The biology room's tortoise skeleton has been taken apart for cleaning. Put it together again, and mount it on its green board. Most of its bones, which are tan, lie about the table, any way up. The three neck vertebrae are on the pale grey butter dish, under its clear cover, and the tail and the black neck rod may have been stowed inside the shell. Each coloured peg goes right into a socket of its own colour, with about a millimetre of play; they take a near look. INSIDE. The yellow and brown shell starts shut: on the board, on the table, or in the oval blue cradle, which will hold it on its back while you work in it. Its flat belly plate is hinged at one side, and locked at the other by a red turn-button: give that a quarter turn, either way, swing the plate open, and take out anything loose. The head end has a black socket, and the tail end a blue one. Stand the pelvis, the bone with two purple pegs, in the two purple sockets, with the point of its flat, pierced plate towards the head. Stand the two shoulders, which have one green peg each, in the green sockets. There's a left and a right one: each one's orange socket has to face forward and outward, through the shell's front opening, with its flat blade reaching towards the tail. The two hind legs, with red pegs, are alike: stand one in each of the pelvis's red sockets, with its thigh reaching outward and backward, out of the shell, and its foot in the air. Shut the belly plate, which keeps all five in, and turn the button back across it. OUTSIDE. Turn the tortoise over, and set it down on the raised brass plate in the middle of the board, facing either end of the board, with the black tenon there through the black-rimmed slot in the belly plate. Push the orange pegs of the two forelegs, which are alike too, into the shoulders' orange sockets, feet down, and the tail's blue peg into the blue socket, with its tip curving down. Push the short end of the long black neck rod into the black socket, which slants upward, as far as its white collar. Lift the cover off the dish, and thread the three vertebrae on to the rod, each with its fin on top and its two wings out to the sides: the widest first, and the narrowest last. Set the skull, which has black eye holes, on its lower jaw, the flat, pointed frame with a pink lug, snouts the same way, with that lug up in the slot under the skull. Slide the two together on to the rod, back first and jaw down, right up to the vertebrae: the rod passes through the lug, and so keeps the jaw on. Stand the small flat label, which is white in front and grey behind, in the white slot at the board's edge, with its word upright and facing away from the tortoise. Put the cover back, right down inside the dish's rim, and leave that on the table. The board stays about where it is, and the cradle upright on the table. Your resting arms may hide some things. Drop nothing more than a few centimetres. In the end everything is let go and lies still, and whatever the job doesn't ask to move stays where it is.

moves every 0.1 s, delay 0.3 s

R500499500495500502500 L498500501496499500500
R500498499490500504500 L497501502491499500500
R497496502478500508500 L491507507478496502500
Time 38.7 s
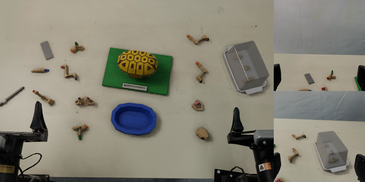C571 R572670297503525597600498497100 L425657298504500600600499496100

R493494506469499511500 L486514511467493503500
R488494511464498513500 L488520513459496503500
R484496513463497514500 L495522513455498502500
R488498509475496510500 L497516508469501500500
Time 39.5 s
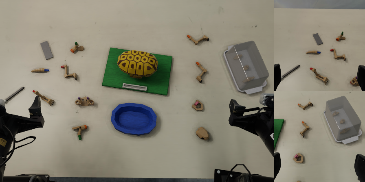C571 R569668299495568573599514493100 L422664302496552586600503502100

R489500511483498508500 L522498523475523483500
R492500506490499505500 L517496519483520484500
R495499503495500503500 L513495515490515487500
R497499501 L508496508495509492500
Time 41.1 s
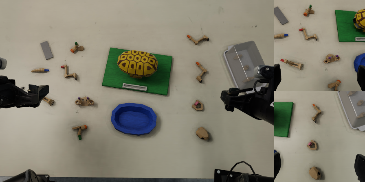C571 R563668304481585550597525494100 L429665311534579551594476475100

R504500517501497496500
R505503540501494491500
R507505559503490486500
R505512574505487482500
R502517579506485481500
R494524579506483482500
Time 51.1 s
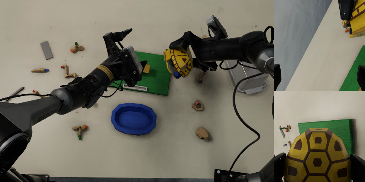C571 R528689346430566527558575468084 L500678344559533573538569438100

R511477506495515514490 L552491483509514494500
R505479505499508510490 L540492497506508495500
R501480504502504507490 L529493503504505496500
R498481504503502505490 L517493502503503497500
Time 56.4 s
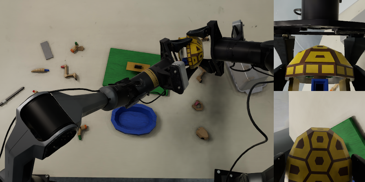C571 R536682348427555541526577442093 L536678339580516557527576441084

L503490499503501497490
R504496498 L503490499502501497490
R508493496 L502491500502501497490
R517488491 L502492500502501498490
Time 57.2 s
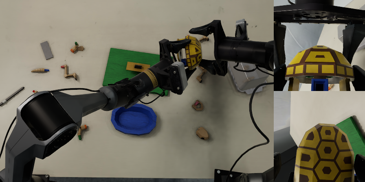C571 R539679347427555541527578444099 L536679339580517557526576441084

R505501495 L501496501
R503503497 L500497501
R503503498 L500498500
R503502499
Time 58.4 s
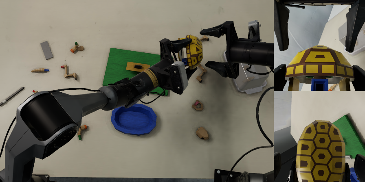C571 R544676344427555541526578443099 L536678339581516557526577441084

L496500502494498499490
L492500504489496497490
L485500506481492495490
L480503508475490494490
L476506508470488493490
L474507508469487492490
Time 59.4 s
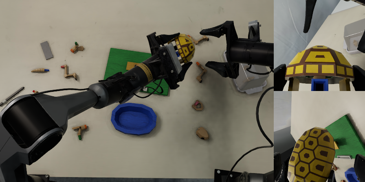C571 R544676344427555541526578442099 L529674342575526561544549425084

R488518479503486484500 L470508499470484492490
R484525470506478476500 L468508497471483493490
R485530463509472470500 L456508491473484501490
R488531462512468467500 L446508485475487508490
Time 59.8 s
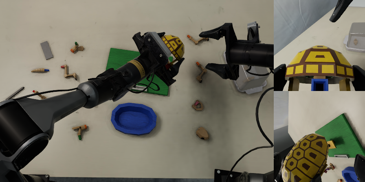C571 R544678341428558538531576443099 L521674342568537563561520423084

R493529465514466467500 L440509479476488512490
R497526469516465468500 L439510475476488513490
R501521474518465469500 L450511474474487506490
R503517479519464471500 L460511474474483499490
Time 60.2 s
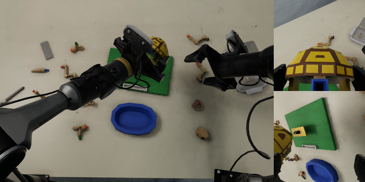C571 R538687329438576522567565464099 L508672340557553563575499433084

R504512485521463472500 L468512476475480495490
R504509488522462474500 L472512477475478493490
R502504493523462476500 L475515477475478493490
R500501496523461477500 L477518476474479493490
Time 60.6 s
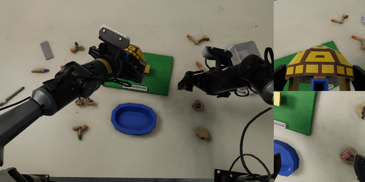C571 R538694318458590514591541506099 L493672333545569556584487448084

R497497499524461478500 L480523475473479493490
R494495501525460480500 L483526474473479493490
R490492502525459482500 L488529473472480493490
R486490503525459483500 L491530472472481492490
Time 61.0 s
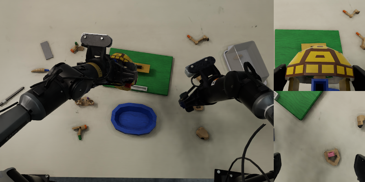C571 R539697313475595520586512550099 L485673327540578549592469474084

R481487502525458484500 L494532471471482492490
R477485501525458485500 L497534471471482492490
R473483499525457487500 L499535471470482492490
R469483497525457489500 L500535471469482492490
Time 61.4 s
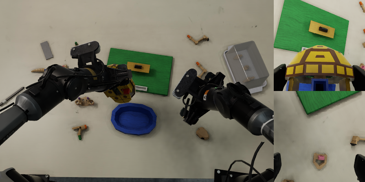C571 R537695312483593533554481582099 L482679321539584537590457505084

R465482491525457490500 L502533470469482492490
R461482486525456492500 L503530470469482492490
R455481474523456497500 L505527470470482492490
R449480464521456501500 L506525471470482492490
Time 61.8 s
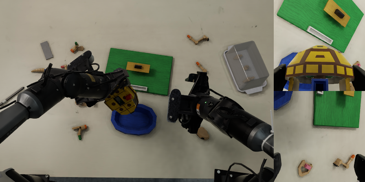C571 R530692311479586546507455589099 L482686315542588523581452535084

R451482458515462506500 L507522472470482491490
R455483456510469509500 L507520473469482491490
R467487464505478509500 L508518473469481490490
R476489473503485508500 L509516474469481490490
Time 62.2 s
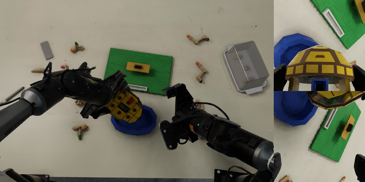C571 R518687303460577550466437570099 L484692310548587510565457563084

R485492484502492506500 L510513476470481489490
R490494492501496505500 L511510478471481489490
R492495495500498504500 L511509481471481489490
R493495497500498504500 L512509483471481488490
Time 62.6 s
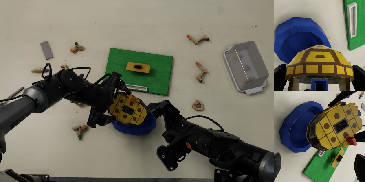C571 R509685293445571544455431556099 L485695306555584502546468583084

R493495497500498503500 L510512485476486490490
R494495497501498503500 L508515486481491492490
R495496497501498502500 L506512486487496495490
R496497499 L504507486491500496490
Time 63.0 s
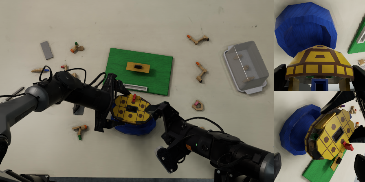C571 R508684292443570543455430556099 L488698304565576497519488597084

R498498499 L504504486493502497490
L503503487493503497490
L503503487493503497490
L503503486493503497490
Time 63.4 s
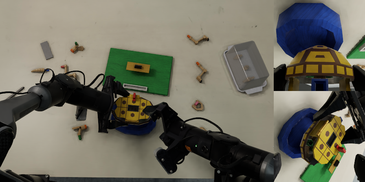C571 R507683291441569542456429555099 L489700304568574496511496599084

L503502488495502497490
L502501492497501498490
L502500496
hold
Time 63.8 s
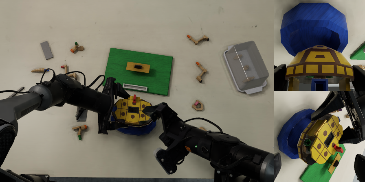C571 R507683291441569542456429554099 L489701302569572492512499599084

hold
hold
L500502500
L499504500500501500490
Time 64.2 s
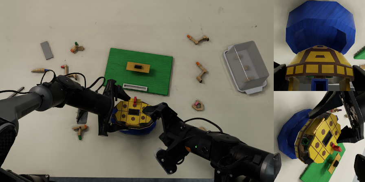C571 R507683291441569542456429554099 L490701301569571491512501599084

L499506500
L499506500
L499504500
L499502500
hold
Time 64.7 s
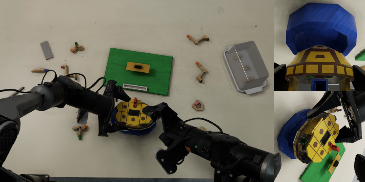C571 R507683291441569542456429554099 L490702301569571490513501599084

L499502501
L499503501
L499503501
L500504500
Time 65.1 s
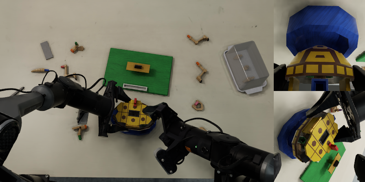C571 R507683291441569542456429554099 L490703301570571490514501599084

L500505501
L500507501
L499509501
L499510501
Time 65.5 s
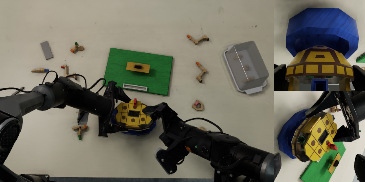C571 R507683291441569542456429554099 L490704301570571490514501599084

L499511501
L499511502
L499510502
L498507503
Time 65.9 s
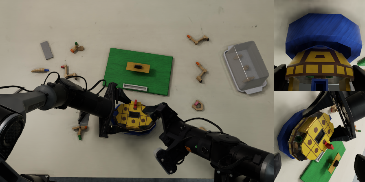C571 R507683291441569542456429554099 L490706300570570489514502599084

L498505502
L498504502
L498504501
L498504501
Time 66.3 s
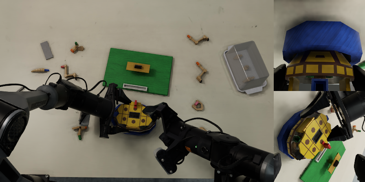C571 R507683291441569542456429554099 L490708300571570489514501599084

L498503502
L498503502
L498503501
hold
hold
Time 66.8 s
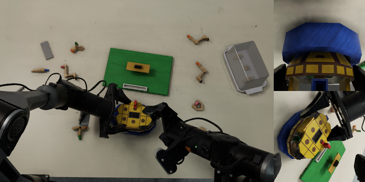C571 R507683291441569542456429554099 L490708301570571490514501599084

L500500500500500501514
L500500500500500501506
hold
hold
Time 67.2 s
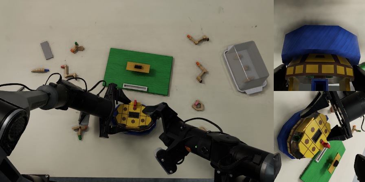C571 R507683291441569542456429554099 L490709301570571490513501599084

hold
hold
hold
hold
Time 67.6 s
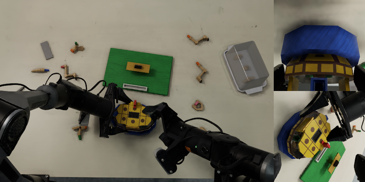C571 R507683291441569542456429554099 L490709301570571490513501599090

hold
hold
hold
L493493501
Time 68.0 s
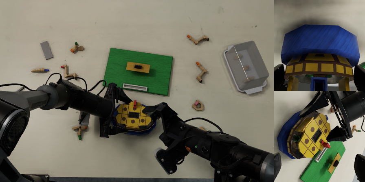C571 R507683291441569542456429554099 L490709301570571490513501599090

L486486502
L483482502
L482479502499500497500
L490484499499500496500
L496489497498500497500
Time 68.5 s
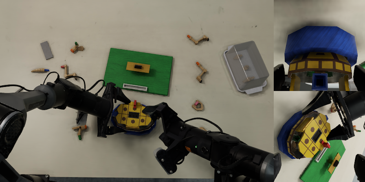C571 R507683291441569542456429554099 L487707301568573490514500599090

L499493496499500497500
L501494496498500497500
L501495496499501497500
L502495497499501497500
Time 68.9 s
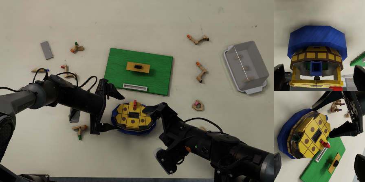C571 R507683291441569542456429554099 L483704303568573491513500599090

L501496498
L501497499
hold
hold
